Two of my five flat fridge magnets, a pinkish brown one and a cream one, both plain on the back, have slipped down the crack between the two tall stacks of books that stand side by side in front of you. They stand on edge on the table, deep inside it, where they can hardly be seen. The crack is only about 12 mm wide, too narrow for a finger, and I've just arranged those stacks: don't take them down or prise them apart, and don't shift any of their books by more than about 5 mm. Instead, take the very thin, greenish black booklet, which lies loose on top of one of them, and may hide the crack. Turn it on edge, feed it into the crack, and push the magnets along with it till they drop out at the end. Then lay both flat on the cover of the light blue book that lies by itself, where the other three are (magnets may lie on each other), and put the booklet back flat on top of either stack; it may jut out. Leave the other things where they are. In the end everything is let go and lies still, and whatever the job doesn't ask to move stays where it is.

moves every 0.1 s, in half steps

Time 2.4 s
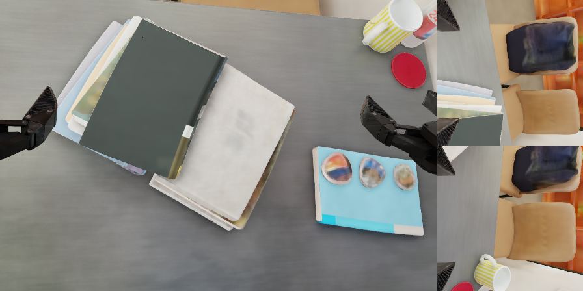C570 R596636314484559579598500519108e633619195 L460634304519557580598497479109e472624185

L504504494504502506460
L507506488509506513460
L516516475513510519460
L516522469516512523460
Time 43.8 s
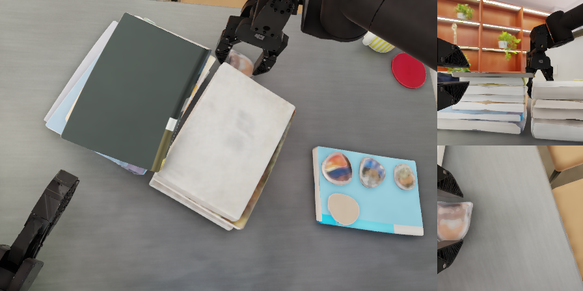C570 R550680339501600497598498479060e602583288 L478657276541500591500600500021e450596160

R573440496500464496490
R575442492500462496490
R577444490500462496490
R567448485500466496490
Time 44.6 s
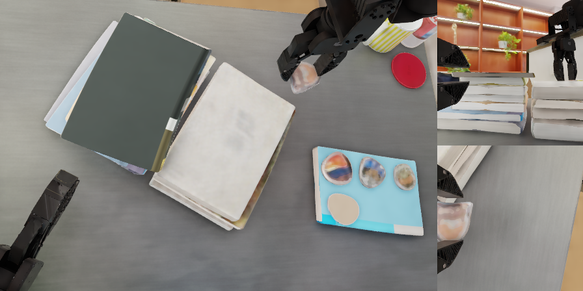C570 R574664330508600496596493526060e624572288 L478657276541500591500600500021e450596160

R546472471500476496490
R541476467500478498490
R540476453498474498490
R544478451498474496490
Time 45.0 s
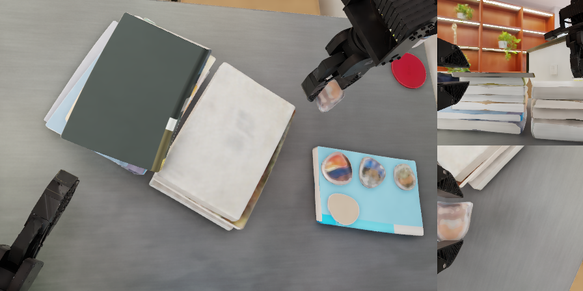C570 R581660322510599496591493541060e632570285 L478657276541500591500600500021e450596160

R540484449498474496490
R536490445498474496490
R532492446500474496490
R528498444498472496490e531484482
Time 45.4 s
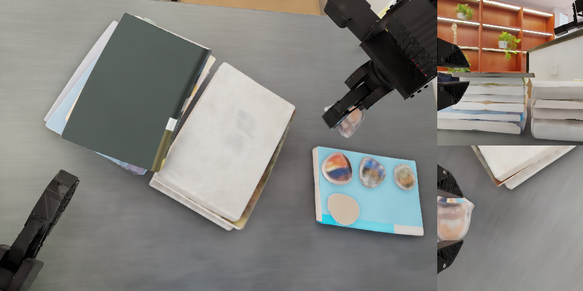C570 R589658309514599497580491559060e641568281 L478657276541500591500600500021e450596160

R527504438498470498490e527486484
R522502452498476498490
R518508449498474498490
R514514443498468498490
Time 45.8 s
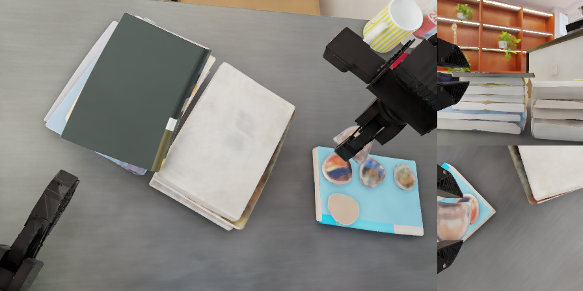C570 R593660298517599498566490574060e645568278 L478657276541500591500600500021e450596160

R510514451496476500490
R506518454498476500490
R506524446498470498490
R504518450496476500490e502504498
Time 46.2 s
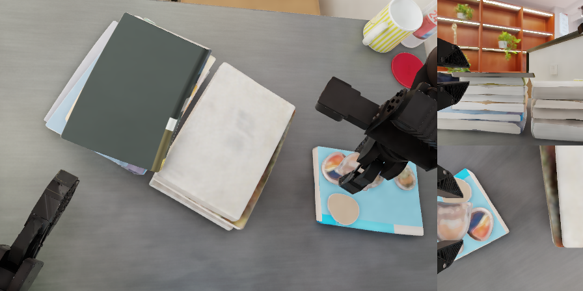C570 R595665287518598499551492586060e647571276 L478657276541500591500600500021e450596160

R504520452496476500490e500504498
R507522456500472498490
R504522454498476498490
R501524464496482500490
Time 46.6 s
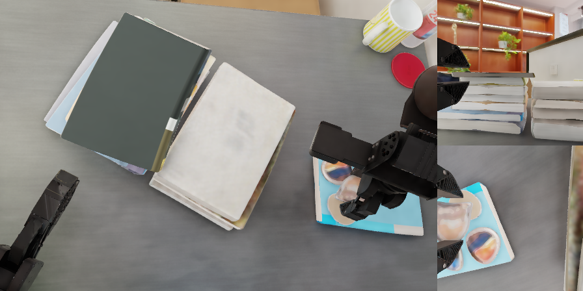C570 R596669279519598501537492593060e647573275 L478657276541500591500600500021e450596160

R500524474498484500490
R500522476498488500490e494500506
R500518480500490500490e493492510
R500510494502492500490
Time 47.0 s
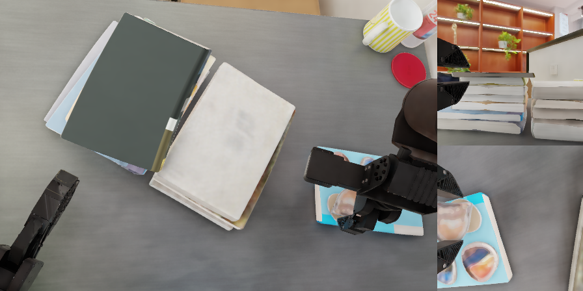C570 R596674274519598501528493596060e646574276 L478657276541500591500600500021e450596160

R500510498
R498510502
R498510502e491492509
R498510504e489488511
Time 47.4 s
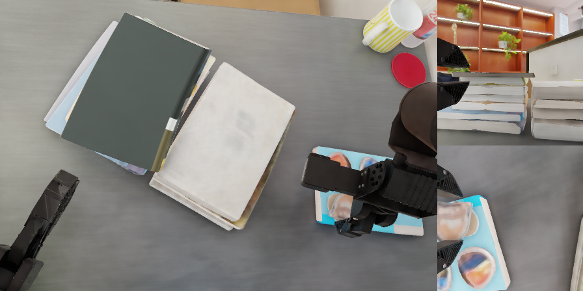C570 R596676273519598501527494596060e645574276 L478657276541500591500600500021e450596160

R500508506
R500510506
R498508504
R498502502
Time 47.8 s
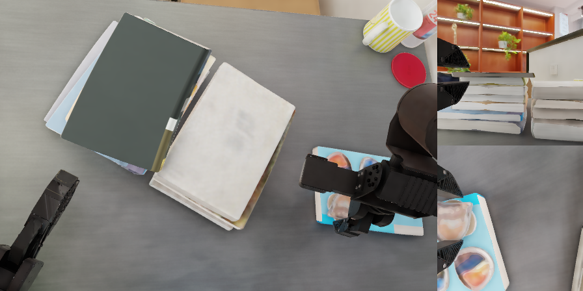C570 R596678273519598501527493596060e645574277 L478657276541500591500600500021e450596160

R498498504e493492508
R500498504e495492508
R499498508
R498498506
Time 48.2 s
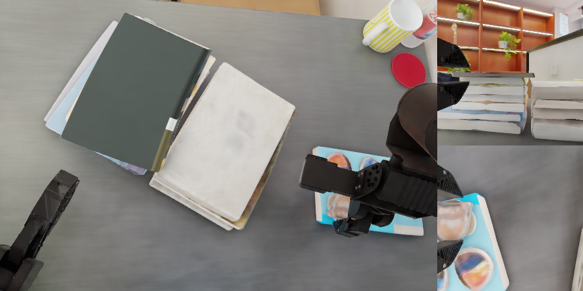C570 R596678273519598502527493596060e644573277 L478657276541500591500600500021e450596160

R498498504
hold
hold
hold
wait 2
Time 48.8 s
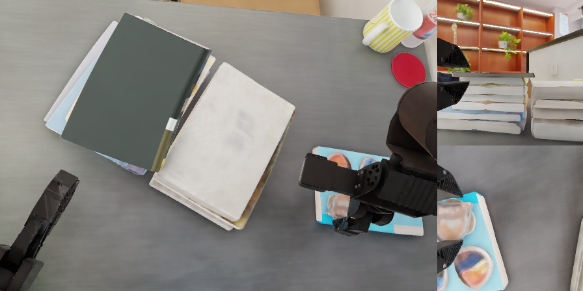C570 R596678274519598502527493596060e644573277 L478657276541500591500600500021e450596160

R500500500500500500516
R500500500500500500516
R500500500500500500514
R500500500500500500506
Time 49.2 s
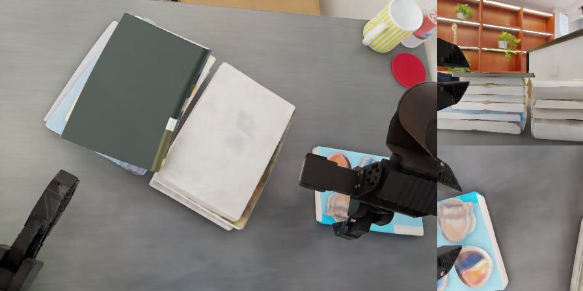C570 R596678274519598502527493596074e644573277 L478657276541500591500600500021e450596160

hold
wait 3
R500482500
R498462502
R493442517
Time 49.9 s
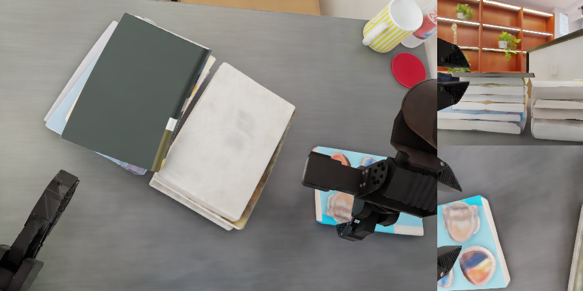C570 R596673273519598501527494596075e644570278 L478657276541500591500600500021e450596160

R488430527
R485438533
R486452531e483452519
R490476519e485468513
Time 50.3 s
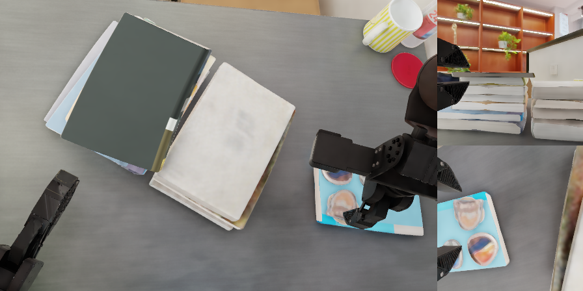C570 R593663277518598501527494596075e643562280 L478657276541500591500600500021e450596160

R497490512
hold
hold
hold
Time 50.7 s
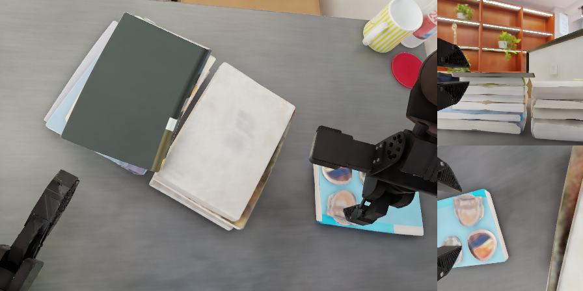C570 R593662279519598502527493596075e642561281 L478657276541500591500600500021e450596160

hold
hold
hold
hold
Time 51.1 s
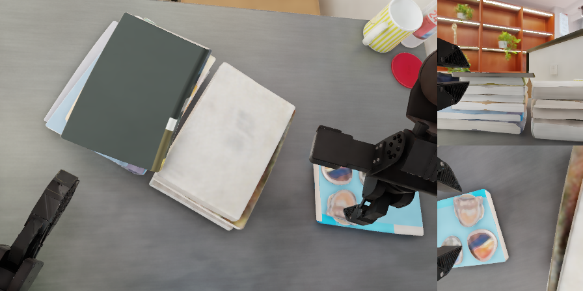C570 R593662279519598502527493596075e642561281 L478657276541500591500600500021e450596160

hold
hold
hold
hold
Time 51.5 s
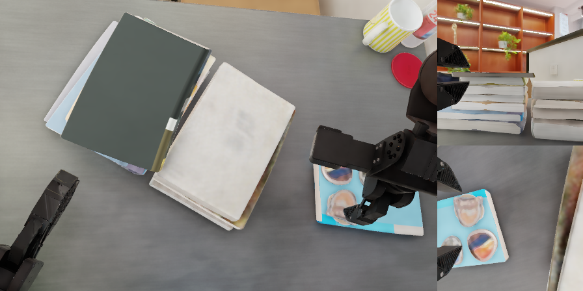C570 R593662279519598502527493596075e642561281 L478657276541500591500600500021e450596160

hold
hold
hold
hold
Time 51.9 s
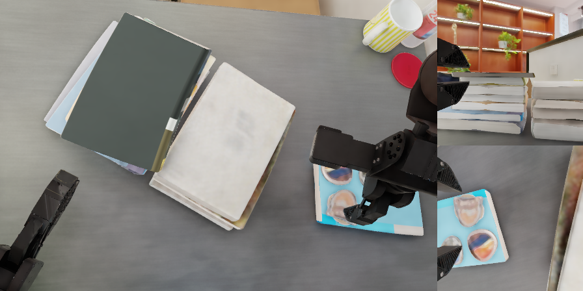C570 R593662279519598502527493596075e642561281 L478657276541500591500600500021e450596160

done
